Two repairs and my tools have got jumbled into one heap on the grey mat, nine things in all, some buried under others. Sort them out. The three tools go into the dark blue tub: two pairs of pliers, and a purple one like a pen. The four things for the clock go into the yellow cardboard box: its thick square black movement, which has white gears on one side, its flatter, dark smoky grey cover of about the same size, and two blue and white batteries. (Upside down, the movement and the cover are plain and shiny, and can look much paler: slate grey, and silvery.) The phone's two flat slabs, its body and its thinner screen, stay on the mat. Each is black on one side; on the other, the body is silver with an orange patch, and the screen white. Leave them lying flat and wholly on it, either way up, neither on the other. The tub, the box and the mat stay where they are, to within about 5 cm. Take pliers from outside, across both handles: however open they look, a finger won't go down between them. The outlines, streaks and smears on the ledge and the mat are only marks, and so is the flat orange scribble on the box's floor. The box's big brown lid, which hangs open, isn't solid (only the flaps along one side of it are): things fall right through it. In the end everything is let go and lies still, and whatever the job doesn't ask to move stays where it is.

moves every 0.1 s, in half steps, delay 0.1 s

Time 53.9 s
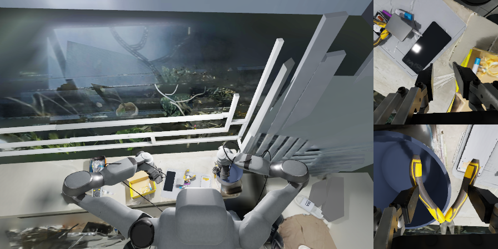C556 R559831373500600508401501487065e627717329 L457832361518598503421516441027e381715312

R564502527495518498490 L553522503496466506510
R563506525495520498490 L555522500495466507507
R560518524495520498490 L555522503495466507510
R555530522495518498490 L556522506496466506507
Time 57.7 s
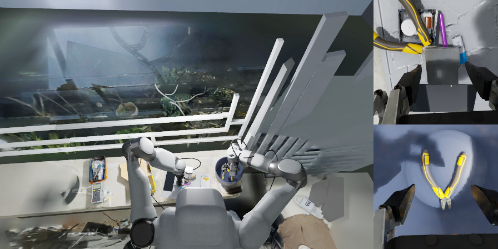C556 R581848381503600502400503506077e626720330 L491858365500600501491501400059e441707356

R478436486500506504500 L498502501500500500460
R465446477499510512500 L500502500498500501460
R460452473500514513500 L500502500498500501460
R457456465498518514500 L499490498500500500460
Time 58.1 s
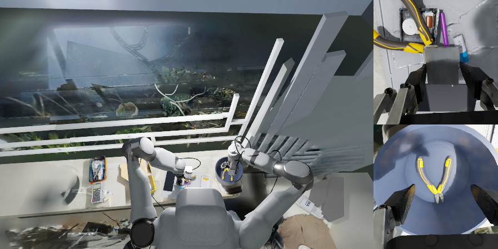C556 R576836378499600501401499512077e629714325 L490858366500600501491501400046e441706356

R450456462499518516500 L498478496
R461466470499512512500 L500474500e505472493
R456462464497514512500 L503462501e506462488
R444452458499520516500 L499448498
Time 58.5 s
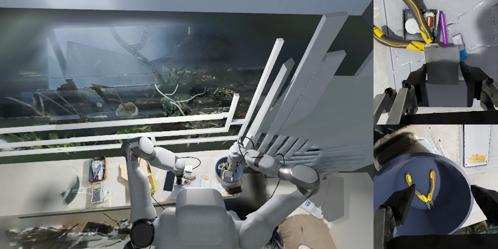C556 R567828370488599500404489526077e633712319 L490854366500600501492501400046e441702355

R440446454500522518500 L500440500
R438448450498520519500 L503440501
R464468471499510512500 L504464500
R488488488 L504486500
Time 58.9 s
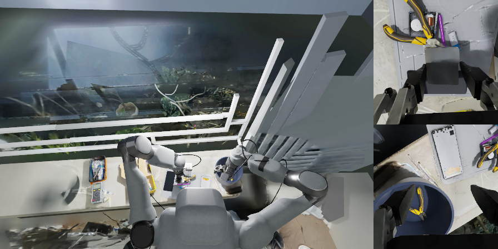C556 R556819361477597501411478540077e637711312 L490844366500600501491501400046e440694352

L503498496
hold
hold
hold
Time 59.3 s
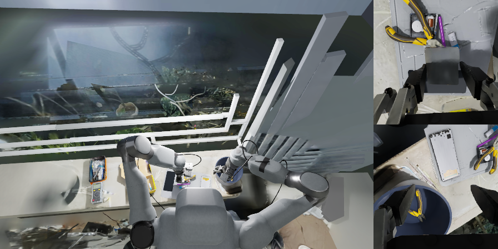C556 R555818360476597501411477540077e638711311 L490843366500600501491501400046e440693351

hold
L477500498500510500490
L454500493500520500490
L435502489499522503490
L432502488499524503490
L433500490500524500490
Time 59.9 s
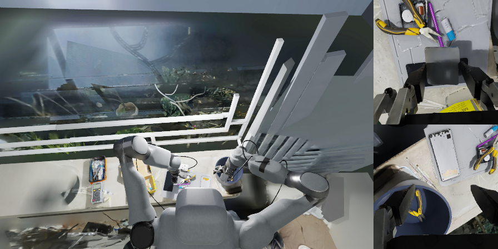C556 R555818360476597502411477540077e638711311 L484843365500600501479501402046e437691349

L430500489500524500490
L430502487499524503490
L431502486499524503490e460494482
L432500488498526501490e457494481
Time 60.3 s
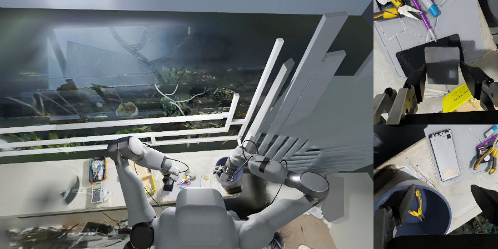C556 R555818360476597502411477540077e638711311 L471843363500600501461501408046e433687346

L434500487500524500490
R481512507498504496500 L433500490500524500490
R462526514497508495500 L432502488498524501490
R451534514497508495500 L431502491499524503490
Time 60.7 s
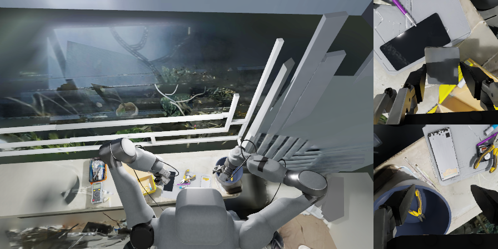C556 R553819361477597502412479542077e636711315 L457843360501600501442501419046e426685342

R452536516497510495505 L431500491501524502490
R451536517497508495506 L433500490500524500490e470492479
R451536517497508493505 L432500488500524500490e470494479
R451536519497510493500 L433500490500524500490
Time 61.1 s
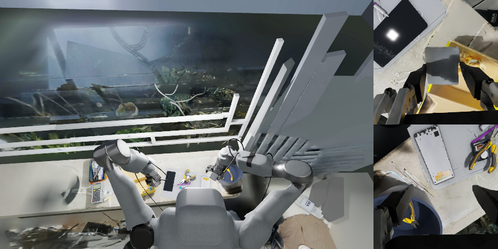C556 R544825364481598502414483547081e627711326 L445843359500600501429501430046e422683339

R451536519499510494500e448528554 L432500493500524500490
R451536519499510494500e448532549 L430500494501524502490
R450536515497508493500 L430500494501522502490
R449536518497510493506 L431506491500526500490
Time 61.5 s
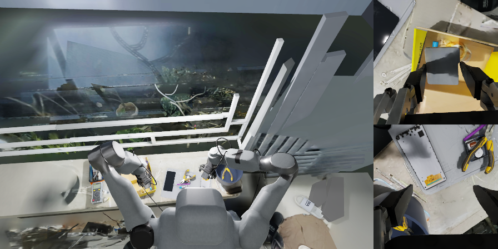C556 R535832368487599502416488553083e616715338 L433843357501600501417501445046e418682335

R447538519497510493506 L429510492500528500490
R443540521497510493508 L443530492499518503490e471528499
R442538522497512493505 L458548496499510503490e472544511
R446534522497512495500 L472554493500508500490
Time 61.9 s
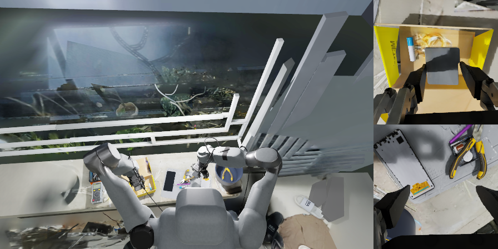C556 R522840372493600501420494560090e601720348 L420847355500600501408500461046e413684334

R467520514498506496500 L483534497
R474514510498506496500 L494532496
R472514511498506496500 L498536501
R469514508498504496500 L499536498
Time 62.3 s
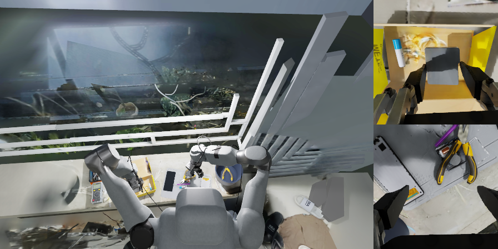C556 R515843375496600500423497564092e592724352 L417855355500600501407501464046e411691336

R476512509498506496500e476528509 L499530498
R479508508e485528505 L500524500
R483508506 L499520498
R485508505499502498500 L498518501
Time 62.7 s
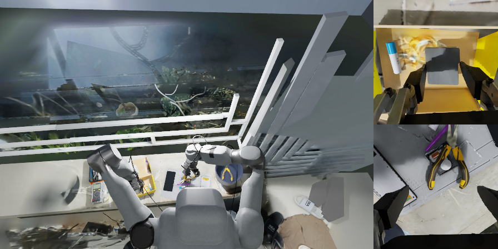C556 R510845376498600499425499566092e587728354 L417860354500600501407501464046e411696339

R487508504 L498518501
R484508503499504498500 L500518500
R487506504 L500516500
R491504500e496520500 L500510500
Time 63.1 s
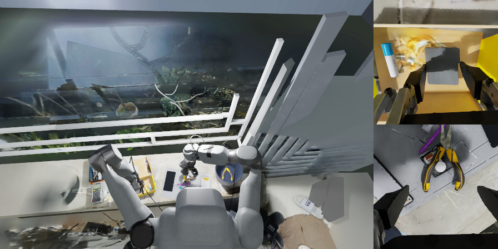C556 R508846377499600500426500567092e584730355 L417863354500600501407501464046e411699340

R497504499e504518498 L498506501
R498504496
hold
hold
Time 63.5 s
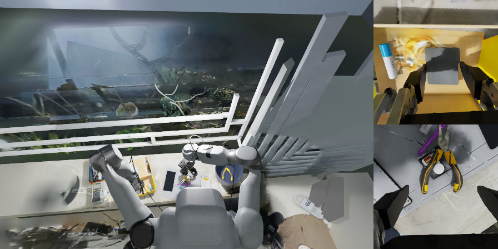C556 R507846377499600499426500568092e583732355 L417864354500600501407501464046e411700340

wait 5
R501522502 L500500500500500500514
R501542502 L500498500500500500511
R499550498501500497500 L500498500500500500509
R499546498
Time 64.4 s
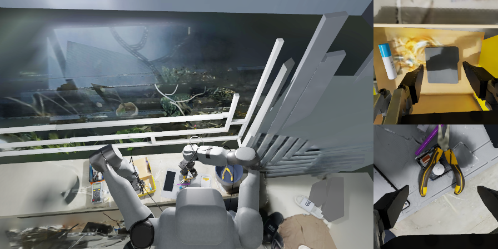C556 R507851378499600499427500568092e583735355 L417864354500600501407501464054e411699340

R498538501e496540497 L500472500
R501534502e502540495 L500444500
R496532495 L505432502
R496530497 L510434502
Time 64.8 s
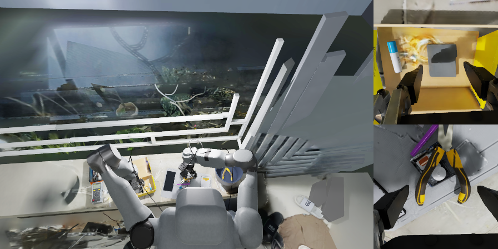C556 R507859378500600500427500568092e581741354 L417857355501600501407501464055e411694338

R497518499500500500485 L526438503498500496500
R500508500500500500485 L535442503498498492500
R498502501501500502460e506516495 L544450508499498489500e492466469
R497502499501500502460e508518494 L548458508499498489500e491474473
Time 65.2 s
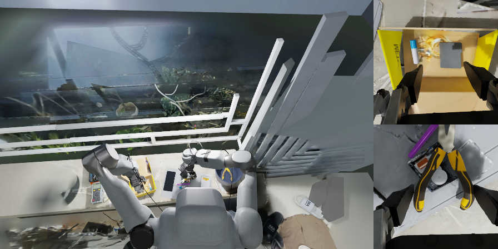C556 R507862378501600500427501568080e580743354 L422847355504600500407504463055e412685333

R497502495498500501460 L555460509501498488500
R497502495498498501460 L557460508499498489500
R497486495498498501460 L557460508499498489500
R498472496500500500460 L556460511500500491500
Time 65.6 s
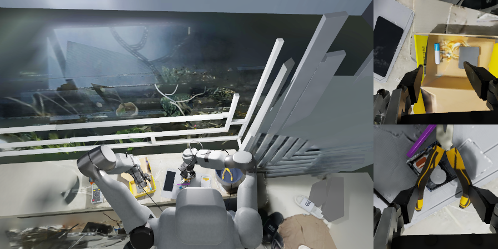C556 R507862378500600500427500568066e581745354 L432839356512599499409511461055e411680328

R500450504 L555460509500500491500
R499440507e519484498 L557460508499500489500
R497436508e519482498 L554460507499498489500e496484482
R496440506 L553462508500498491500e496486482
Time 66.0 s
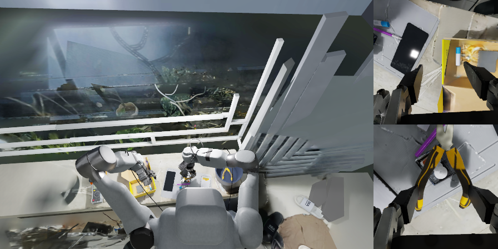C556 R507853377501600499427501568066e584742354 L444830358520598499410518460055e412676325

R496462506 L534476506501500493500
R499484507 L512490501
R502496504
R502496504
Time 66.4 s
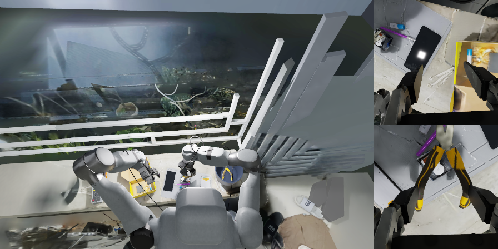C556 R507847377500600500427500568066e585739354 L450826360524597500411522459055e411675323

R502496504
R502498504
R501498502
hold
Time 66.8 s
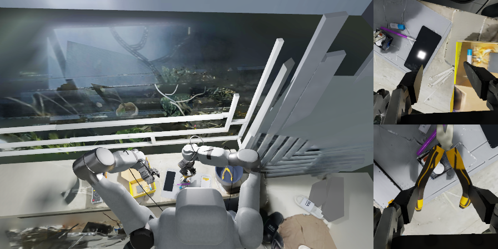C556 R507847378500600500427500568066e586739354 L450826359524597500411522459055e411674323

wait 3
R524482504
R547464506
R535468508
R530468503
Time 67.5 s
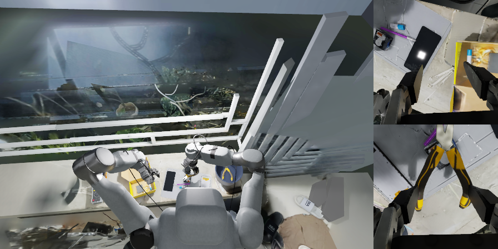C556 R512844378500600500427501568066e590737353 L450826359524597500411522459055e411674323

R544462499
R544466508e529458491
R538472506499500498490e524458491
R549474505
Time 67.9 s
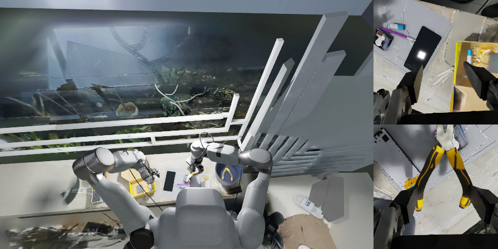C556 R520837379500600499427501568066e598730350 L450826359524597500411522459055e411674323

R562476508
R563480505
R563488505
R563492505e536470478
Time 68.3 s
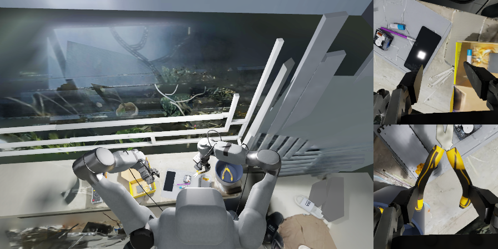C556 R530833380501600499427501569066e604726347 L450826359524597500411522459055e411674323

R563496507e532470478
R564498509
R563500507
R563500507
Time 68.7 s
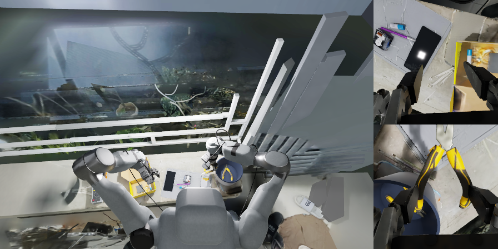C556 R543832381501600499427502568066e612722342 L450826359524597500411522459055e411674323

R563498507499500498490
R563498507
R564500509 L522514500500502504500
R567500510 L546528498501506506500
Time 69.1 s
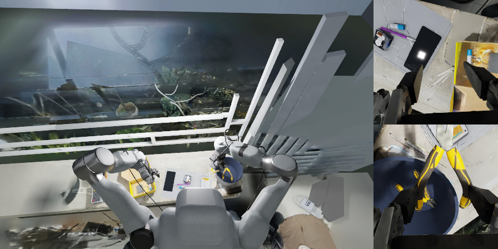C556 R557832382502600498427502568066e619721336 L450827360523597500411521459055e412675324

R567500510e524484475 L563536492499510507500
R565498511e522482476 L559538489500510509500
R565502511 L561538493500510509500
R565510511 L562538490499510507500e544530550
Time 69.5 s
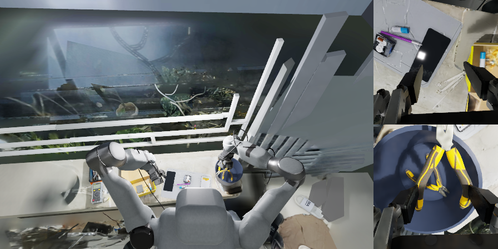C556 R569832383502600498427503568066e624719331 L459832360518598500409517463055e419677332

R558528510501502497490 L561538493500510509500e543534548
R551542509 L563538496502508508500
R531562500 L569538496501510506505
R520572499 L566538495500510509505
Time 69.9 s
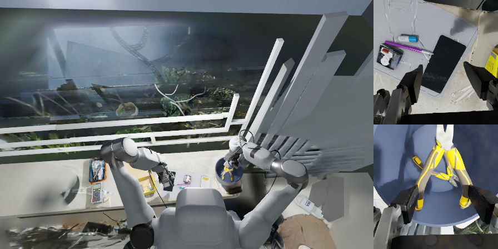C556 R581838386503600499427503568066e627721328 L472840359512599500405511469056e430684343

R507570497 L564534496502510508500
R505544497 L543522497500506504500e504540522
R504536498 L536516496500504504500e488542517
R501536502 L540514501501502502500
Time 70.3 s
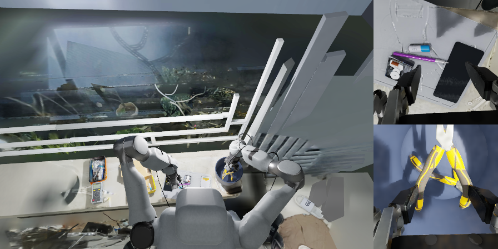C556 R582849385503600499427503568066e626726330 L482846358506600500404506474060e438690349

R500538500 L544512499501506502500
R502532499 L531512500
R501524502 L526510499499502503500e490534511
R502520499 L520508499499502503500e478538510
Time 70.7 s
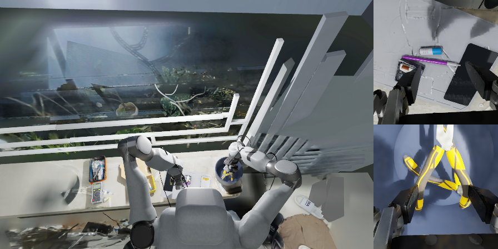C556 R582855385503600499427503568066e625729332 L488848358504600501403504477060e441695352

R501518502 L524506499500502500500
R503518501 L520506499
R500516500 L517506498e495526507
R500516500 L515506499501502502500e488532508
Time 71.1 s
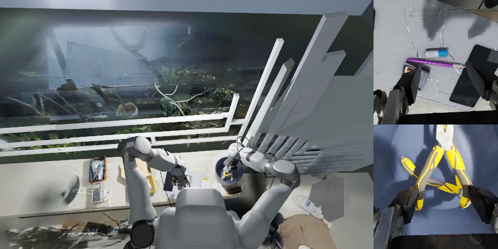C556 R582859385503600499427503568066e624730333 L492849358503600501402503479060e439699353

R500512500 L515506499
R503506501 L511502499
hold
hold
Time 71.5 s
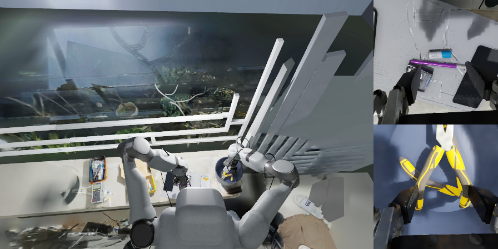C556 R582860385503600498427503568066e623731333 L493849358503600501402503479060e437702354

hold
R501502502500500500514 L503522501
R500502500500500500514 L502542499
R500500500500500500512 L500548496
R499500498 L498544496e486554509
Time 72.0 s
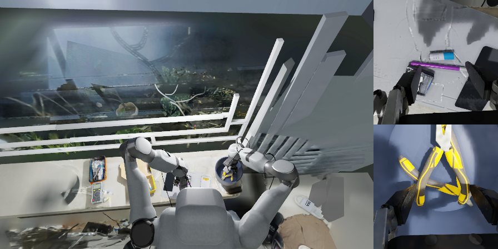C556 R583860386503600499427503568076e623731333 L494854358503600501402503479060e438706355

R499472498 L500536500e478554506
R499444498 L503532496
R498428505 L504530500
R496426506 L503530501
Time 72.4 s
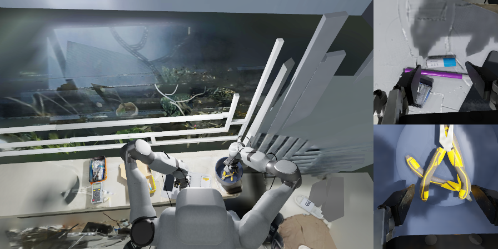C556 R583854385504600498427504568078e625728331 L494861358503600501402503479060e436715357

R493430499 L500520500500498500489e487530502
R488430494 L497510499500498500489e481524498
R477436484501492506500 L502502499500498500460
R469442477503486512500 L502500499500500500460
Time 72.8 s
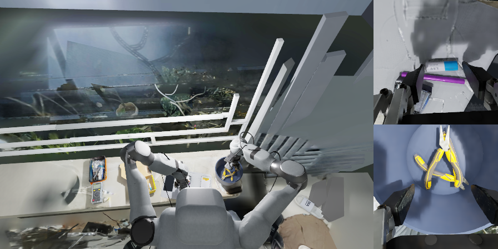C556 R582842384504600498427504569078e628722328 L494864358503600501402503479052e435719357

R462450467503486512500e528492462 L502502499500500500460
R458456463503486512500 L502502499500500500460e486514498
R451456459502484514500 L502490499500500500460e480508494
R453454458504484513500 L502478499
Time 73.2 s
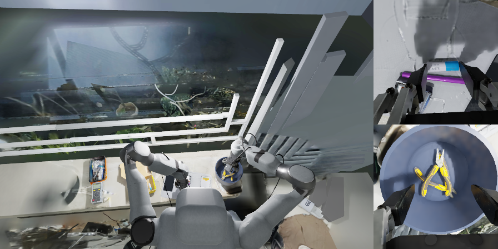C556 R576833379496600500421497562078e633720322 L494864358502600501402503479043e434720357

R454456464503484512500 L502474499
R445450455504480513500 L501460502
R438442445504478518500 L498446501
R433436439505478520500 L502440504
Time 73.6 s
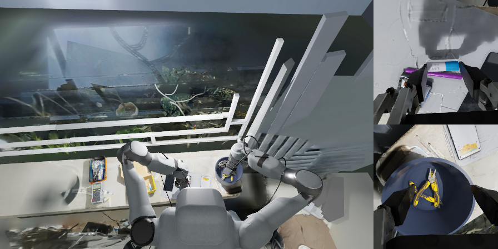C556 R567825371487599501415489552078e637718316 L494860357502600501402502478043e432718356

R435438443504478518500 L501440502
R459462466503486512500 L501464502
R486484489502496504500 L501486502
hold
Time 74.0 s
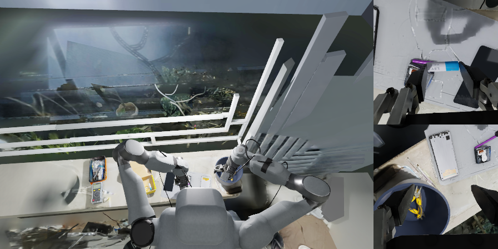C556 R556814360475597501411477540078e640717309 L494850358503600501402503478043e429710353

hold
hold
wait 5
L476492505
L451484508500498500490
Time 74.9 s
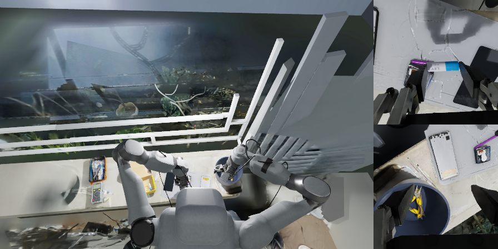C556 R556814360476597501411477540078e640717309 L493849358503600501402503479043e428710353

R480514501498510501496 L434480510500494500490
R462526500496520500500 L435482507
R449536496493524499492 L433484508498496501490
R447540497491526500494 L434486510499494503490
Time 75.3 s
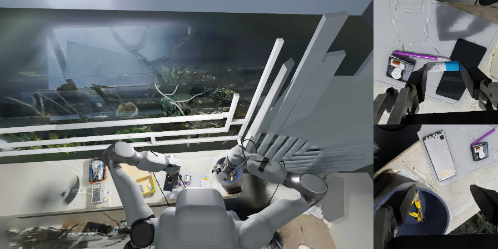C556 R551817361476597502416478549075e638717313 L481845359503600501403503476043e418706347

R445542497491526500490 L432490511501494502490
R449542500493528499493 L431492509
R447540501494528501490 L430496507498496501490
R447540501492528502493 L433498508500494500490
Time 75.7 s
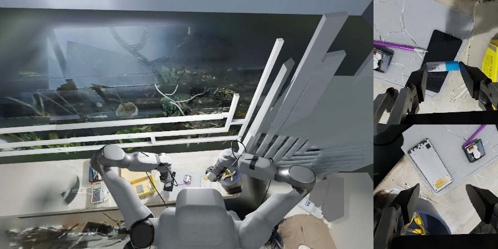C556 R539824360477597502427481566064e631720324 L468843361502600500404502474043e409703341

R447540501493528499491 L430500512501494502490
R448540503493528499494e465542542 L430500512501494502490
R445538502493526499491e465546537 L431500513500494500490
R445540502492528502493 L430500512500494500490
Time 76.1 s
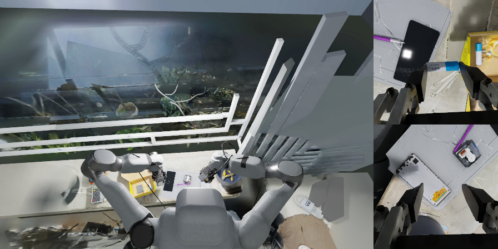C556 R528831360478597501442485580054e624726332 L455843363502600501404502471043e401702334

R444540503492528502490 L428500512501494502490
R448542503493528499493 L430500512
R442542504493530499489 L431502513500494500490
R441544502491532500492e439504543 L433502512498492501490
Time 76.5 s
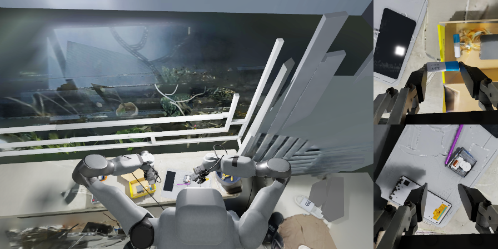C556 R517839361478598501460490591043e616733339 L442843364501600501405501468043e395702327

R461532501496520500495e450476535 L453502509
R475526512500518496492 L456520510
R460526510496526497492 L452540507500498500490
R460528510496522497494 L445550502499494503490
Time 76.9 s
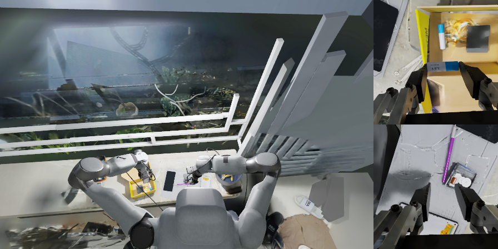C556 R506844360477597500477495597034e604731347 L432845367501600501406501466043e392703324

R471522514498518496491 L466550499
R477516511497516499493e453480518 L487546500
R480510510499512498495 L496540497
R487508511501510497500 L500530500e503522510
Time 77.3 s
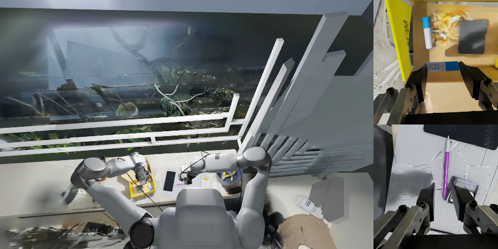C556 R499848360477597499489498599025e593726352 L427854367500600500407500464043e392708326

R485508505500508500500 L500524500
R488508503e470478508 L498520501
R493508503499506498500e467470509 L497518499
R496504511 L498518501
